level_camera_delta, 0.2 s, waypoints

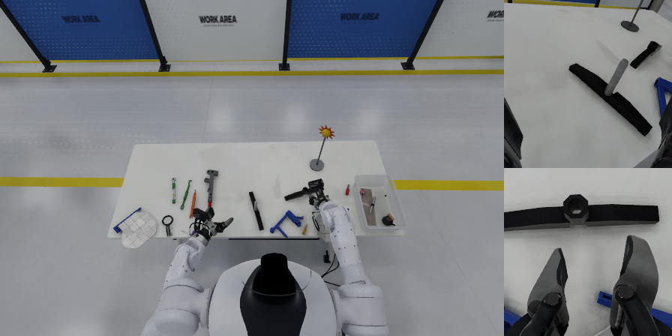R 280 1234 647, -19 62 76, 96 -4 27, 47. L -166 1177 531, 56 4 83, 80 -30 -52, 119. Camera 1335, -2 84 55, 100 3 0

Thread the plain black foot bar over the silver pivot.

R488510510491498501499 L521505492498508493500
